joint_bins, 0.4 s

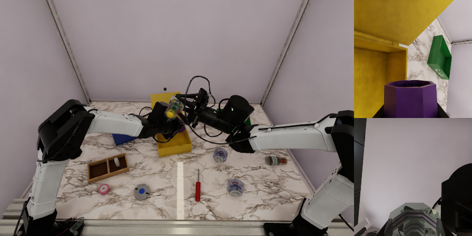R joints 47 95 54 54 -23 91, 290 -4 326, 34 91 22, 15 18 -97, 50. L joints -47 123 84 5 -3 -75, 414 -21 101, 61 -57 -55, 18 -58 80, 46. Camera -163 4 643, 76 -1 -65, 0 -100 2

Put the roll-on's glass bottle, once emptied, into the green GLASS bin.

128 128 128 128 128 128 21 126 147 147 114 115 128 16
